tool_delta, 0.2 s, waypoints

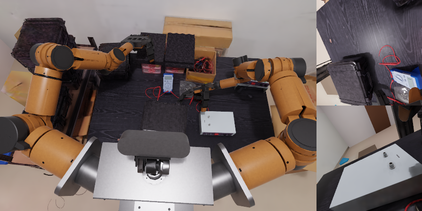R 239 1083 490, -1 38 -93, 36 -86 -36, 150, tips -93 -47 167, -183 -206 116, -158 -228 112, -37 -90 44, -18 -109 36. L -68 954 785, 32 85 -42, -33 52 79, 114, tips -97 60 160, -150 177 140, -127 200 138, -37 91 42, -18 109 35. Camera 1194, -1 91 43, 100 1 0

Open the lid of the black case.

R498500509500500500500t499500500i500500500m500501500r500500499 L500500500500500500499t500500500i500500499m500500500r500500500l500500500
